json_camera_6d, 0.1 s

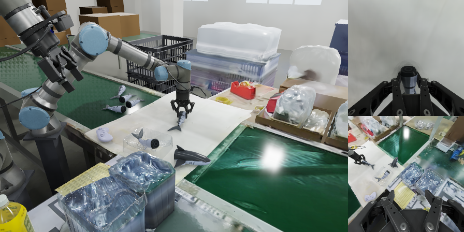R -275 -87 677, 47 76 45, 8 47 -88, 88. L 49 -1 1396, 0 88 47, 96 13 -24, 46. Camera 681, 0 -88 -47
{"right": {"position": [-0.275, -0.087, 0.677], "rotation": [0.877, -0.453, -0.160, 0.083, 0.472, -0.878], "gripper": 0.088}, "left": {"position": [0.049, -0.001, 1.396], "rotation": [0.273, -0.450, 0.850, 0.962, 0.129, -0.240], "gripper": 0.046}}

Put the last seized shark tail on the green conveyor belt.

{"right": {"position": [-0.275, -0.087, 0.677], "rotation": [0.877, -0.453, -0.160, 0.083, 0.472, -0.878], "gripper": 0.088}, "left": {"position": [0.047, -0.016, 1.387], "rotation": [0.273, -0.450, 0.850, 0.962, 0.129, -0.240], "gripper": 0.010}}
